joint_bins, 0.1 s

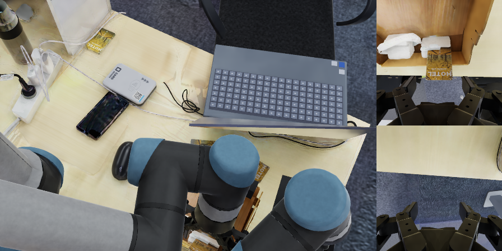R joints -203 -131 141 -119 -100 -118, 293 -274 220, 23 -29 -93, 97 9 21, 66. L joints -251 -95 127 -116 -104 -67, 195 -71 132, -25 2 -97, -5 -100 -1, 72. Camera 12 -120 984, 42 20 -88, 43 -90 0

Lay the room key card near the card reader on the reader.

128 128 128 128 128 128 199 127 129 130 124 128 127 217
